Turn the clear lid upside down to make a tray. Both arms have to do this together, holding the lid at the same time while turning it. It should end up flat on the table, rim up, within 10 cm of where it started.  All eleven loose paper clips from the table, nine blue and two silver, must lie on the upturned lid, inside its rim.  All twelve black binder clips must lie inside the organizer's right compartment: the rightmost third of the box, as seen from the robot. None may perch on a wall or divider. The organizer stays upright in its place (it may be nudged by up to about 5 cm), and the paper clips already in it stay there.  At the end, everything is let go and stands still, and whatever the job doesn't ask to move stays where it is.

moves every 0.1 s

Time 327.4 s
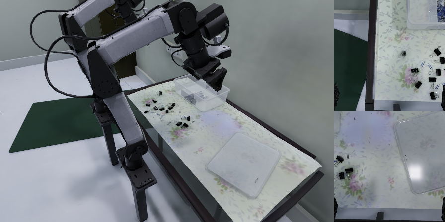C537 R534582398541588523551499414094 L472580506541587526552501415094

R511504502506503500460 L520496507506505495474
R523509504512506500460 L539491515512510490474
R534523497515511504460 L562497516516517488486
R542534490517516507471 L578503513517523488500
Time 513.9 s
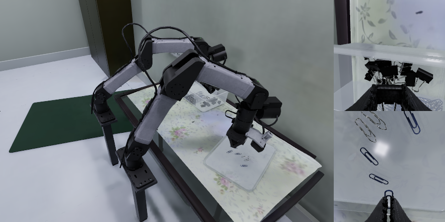C537 R563645386495600506441502419005 L558634472533594503420529447023

R527519463493494493495 L494541506500499511490
R513518476494495496495 L496530506500499508490
R504516482495496499495 L498525506500499506490
R502509486495497499495 L497513506501499504490
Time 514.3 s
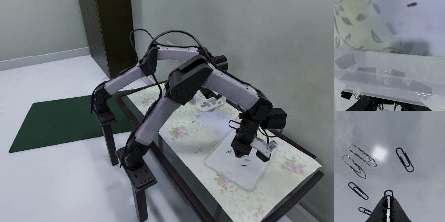C537 R567653380497600504444502417005 L557648472524597502418522447023

R503503486495498499495 L497503506
R504498486495499498495 L498498506
R504497486495499498495 L498497506
R503497486495499499495 L498497506
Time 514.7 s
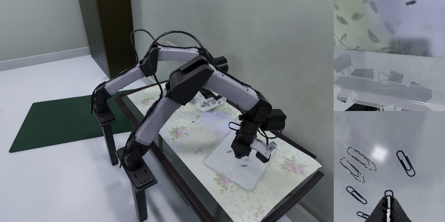C537 R568653380497600504444502417005 L557648473524597502418521447023

R502497486495499499495 L498497506
R502497488496499499495 L498498505
R502497490 L498500503
R502497495 L498502501
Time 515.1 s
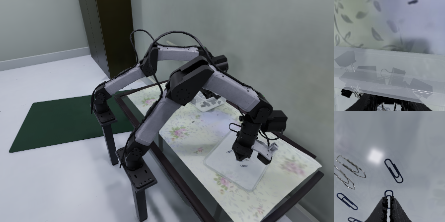C537 R568654377498600500445499416005 L557647473524597503418522447023

R501497498 L498503501
R501497501 L499503501
R501497501 L499502501
R501497501
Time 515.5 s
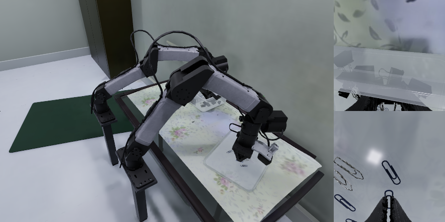C537 R568654376498600500445498416005 L557648473523597503418521447023

R501497501
R501497501
R501497501
R501497501
R501497501
R501497501
R501497501
R501498501
R501498501
R501498501
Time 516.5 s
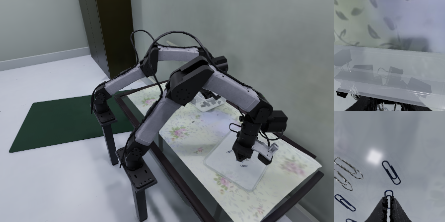C537 R568653376498600500445498416005 L557648473522597503418520447023

R501498501
R500498501
hold
hold
R495499501500500502524 L502498499500500499514
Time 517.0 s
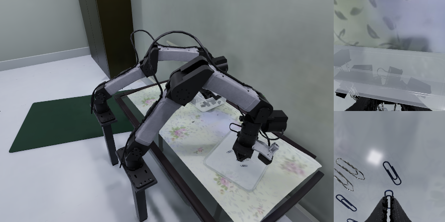C537 R568653376498600500445499416008 L556648473522597503418520447024

R491499501500500504524 L503497500500500499513
R488490500500499505518 L503488500500500497512
R487480500500499505500 L504479500500500495500
R495465508501494500500 L503460500500500491500
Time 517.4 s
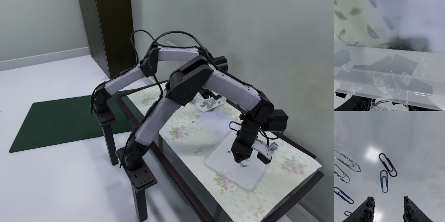C537 R566652376495600500445497416028 L556648473522597503418520447035

R501453516501489494500 L501440500501500488500
R482459538501480494500 L503417500501500483500
R460472559501472497500 L508401501502500478500
R441487572500466502500 L489413499500496484500
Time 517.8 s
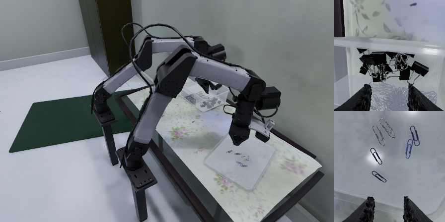C537 R562637389504600500463502407028 L555631473531595504420529447035

R436498573500465504500 L468432496499492492500
R440503568500465503500 L443462502495481501500
R442503566500466502500 L430481508493471505500
R444504568501465500500 L423492522491459505500
